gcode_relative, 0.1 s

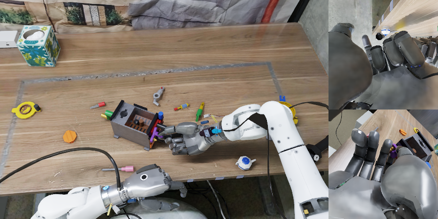R 434 -25 100, 45 89 -3, -8 1 -100, 10, tips -76 153 230, -75 173 228, -92 134 186, -105 129 163, -107 127 139. L 236 -73 65, -7 -63 -77, 70 -58 41, 21, tips -70 145 218, -68 177 218, -36 153 135, -15 153 131, 1 157 123. Camera 23 -17 876, 55 -3 -84, -5 -100 0

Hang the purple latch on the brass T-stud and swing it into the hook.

T1 G91 G1 X0.6 Y-0.1 Z-1.3 A1.0 B2.3 C0.1 S18.6
T2 G91 G1 X0.0 Y0.0 Z0.0 A0.0 B0.0 C0.0 S23.2
